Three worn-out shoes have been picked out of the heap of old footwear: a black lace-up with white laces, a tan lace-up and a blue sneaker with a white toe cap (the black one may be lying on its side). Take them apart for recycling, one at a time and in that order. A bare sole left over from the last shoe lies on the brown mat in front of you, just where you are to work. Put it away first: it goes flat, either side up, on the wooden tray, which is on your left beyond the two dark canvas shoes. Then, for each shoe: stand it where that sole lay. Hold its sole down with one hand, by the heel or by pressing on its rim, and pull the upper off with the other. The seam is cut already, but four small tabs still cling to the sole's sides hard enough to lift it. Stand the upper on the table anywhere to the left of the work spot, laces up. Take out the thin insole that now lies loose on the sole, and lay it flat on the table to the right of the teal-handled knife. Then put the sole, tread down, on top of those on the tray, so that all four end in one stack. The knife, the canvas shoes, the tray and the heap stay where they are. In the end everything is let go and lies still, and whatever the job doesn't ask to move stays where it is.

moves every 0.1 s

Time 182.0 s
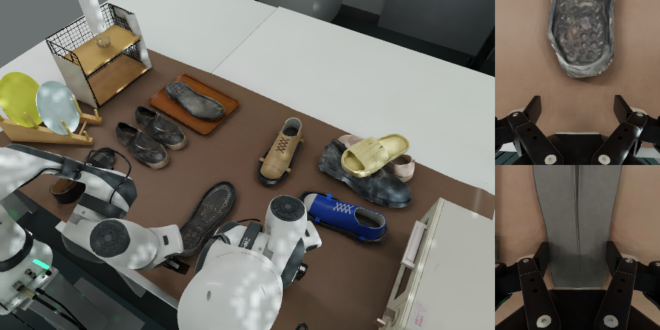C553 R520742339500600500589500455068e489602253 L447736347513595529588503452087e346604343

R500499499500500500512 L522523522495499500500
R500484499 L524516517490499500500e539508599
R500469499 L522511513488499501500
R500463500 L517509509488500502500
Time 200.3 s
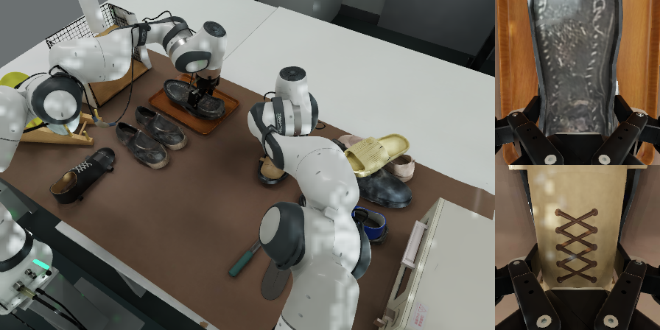C553 R532737447505599509411500546073e530653321 L457734499479597515559500581087e378652416

L500469496
L497463493
R500491499 L491457483
R500481499 L486454473
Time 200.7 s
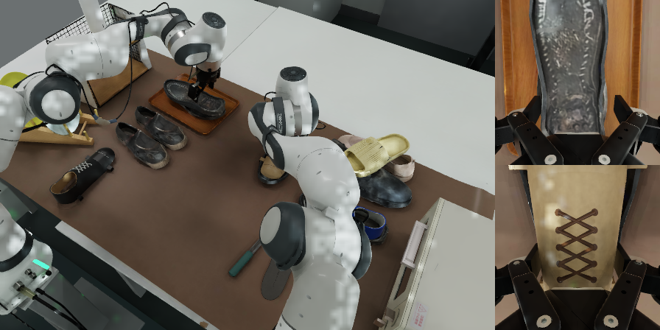C553 R532737447505599509411500546073e530653321 L459725501481597518559497580087e377649415

R498469498 L479452460497500501500
R496456496 L472452449496500501500
R492454495500504499490 L471466454496499502500
R490457494500509499490 L473479464497498502500
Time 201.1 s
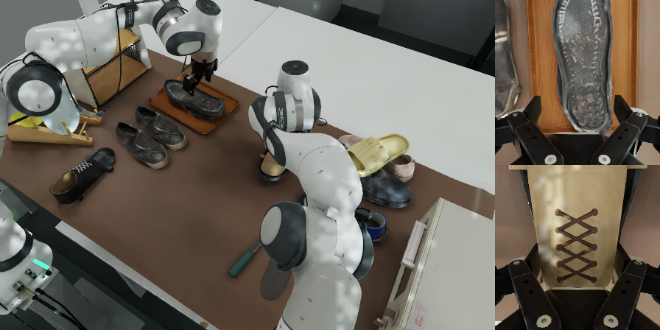C553 R532730446504600509412500548073e530650320 L457711494482597518561497579087e373638411

R488466491500516499490 L478493473497497502500
R486474490500521499490 L485503479496497501500
R486480490500522498490 L489505482496497500500
R488482490500521498490 L491504484496497500500
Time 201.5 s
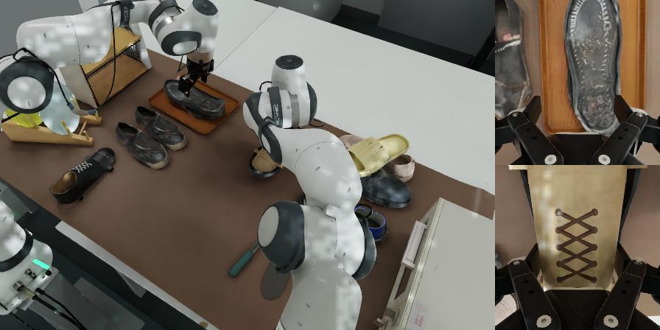C553 R528726443505600507423500564073e529645318 L454711491480597517561498580087e370634410

R490483492500518498490 L492501486497497500500
R491482494500516497490 L493500488
R492482496501514497490 L495500491
R491482496501514497490 L497502494
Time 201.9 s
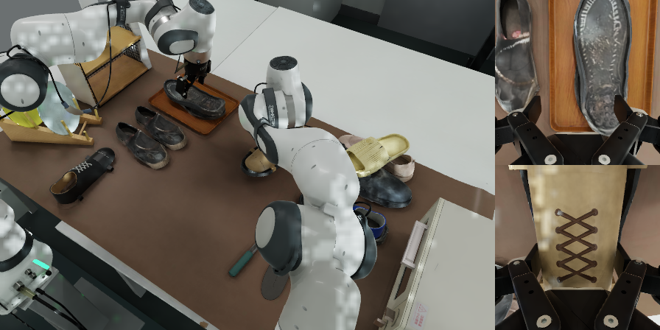C553 R526726440507600505434501575073e528643317 L452710488480597515559500581087e368632409

R490482496501513498490 L499502497
R492482499501510498490 L501503500
R495482501501506498490 L501502501
R497482503502503498490 L502501502
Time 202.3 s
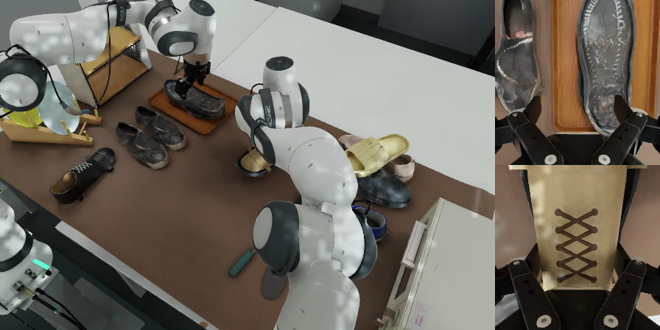C553 R525726438507600504441501581073e527641316 L451711487479597515559500581087e368631409

R497483504502502498490 L502501502
R497483505502502498490 L502501502
R496483505502501498490 L502501502
R496484505 L502500502
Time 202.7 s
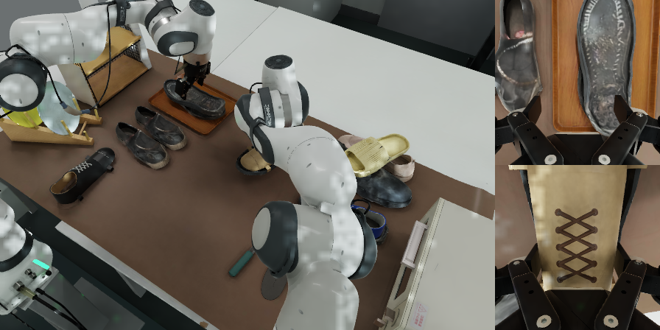C553 R525724438508600504442501581073e527640316 L451711487479597515559500581087e368631409

R497488504 L502500502
R499494503 L502500502
R501500502 L502500502
R502503502 L502500502
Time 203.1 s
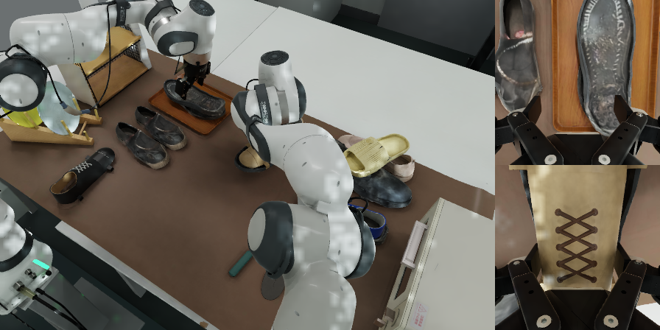C553 R524721439510599506442501581073e525638315 L451711487480597515559500581087e368631409

R502503502 L502501502
R500503503 L502501502
R499502503 L501501501
R498502503
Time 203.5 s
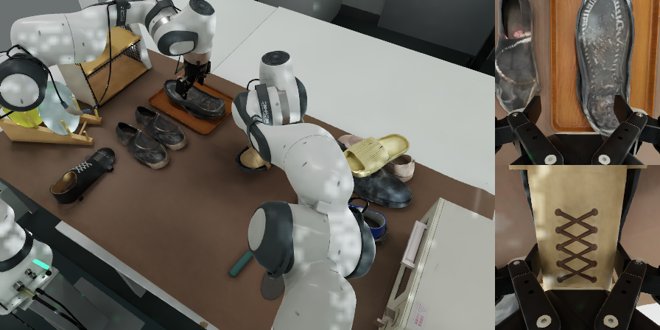C553 R524721438510599505442502582073e525639315 L452711488480597514559500581087e368632409

R498502503
R498502502
R498501501
hold
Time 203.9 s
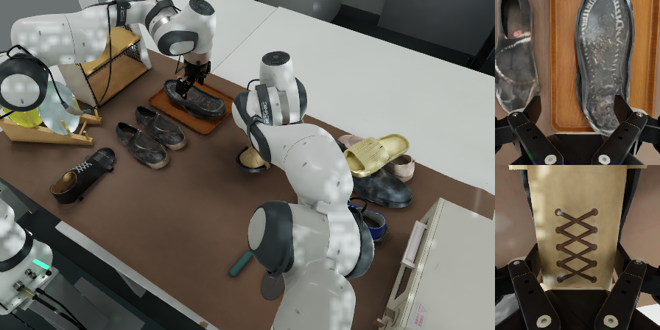C553 R524722439509599505442501582073e525640316 L452711488480597514559500581087e368632409

hold
hold
hold
hold
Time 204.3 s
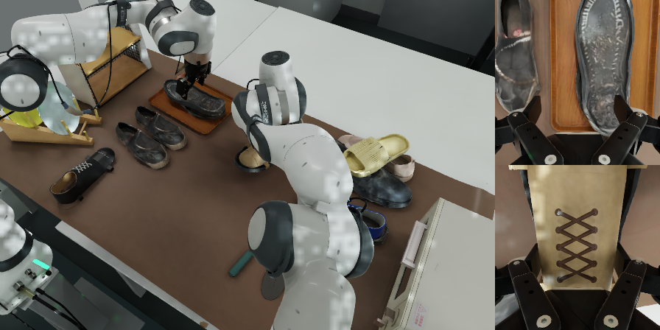C553 R524722439509599505442501582073e525640316 L452711488480597514559500581087e368632409

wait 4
R496500494500507500490 L492499487498507500500
R491501488500513500490 L484500474496513499500
R488501485500516500490 L480500468495515499500
R484501480499519499490 L471498461495517499500
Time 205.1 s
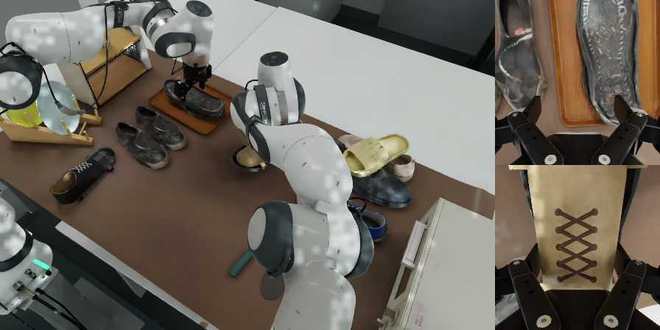C553 R522722438509600504450501587073e525639315 L452711483483598512567503574087e365628408

R483500476499521499490 L465497456495519499500
R484499476500520498490 L466498459496517499500
R485498474500521498490 L464500456496518500500
R486498473500522498490 L463501454495519500500
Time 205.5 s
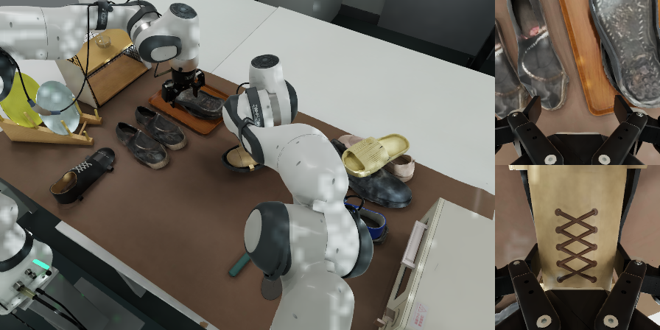C553 R517723435508600502465501594073e524637314 L446710474486599509578505562087e358620402

R489499476500521498490 L466502458496517500500
R490499476501521497490 L465502457496517499500
R489500476501523497490 L464502456496518499500
R490500478501521497490 L466503460497516499500
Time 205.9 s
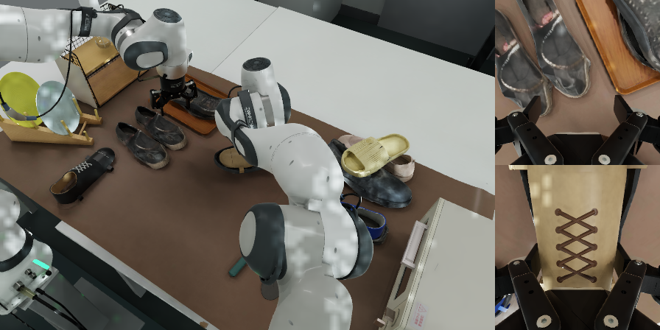C553 R512723429509600499486502599073e522633312 L439710461490599503590508543087e352612392

R489500477501521498490 L463502460497517500500
R489500476501522498490 L462502458497518500500
R491500478502521498490 L465502462498516500500
R490499477502522497490 L464503462498517500500
